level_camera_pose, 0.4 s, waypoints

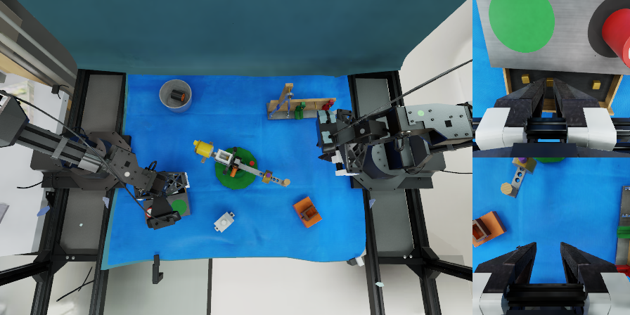R 233 570 153, -34 94 -1, -5 0 100, 28. L -208 747 73, 0 100 0, -96 0 -27, 8. Camera 772, 2 97 23, 100 -2 0
R558642288466594499495500600028 L448687268500600500404500473008

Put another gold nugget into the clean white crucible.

R558642288466594499497500600028 L447668272500600500404500473000
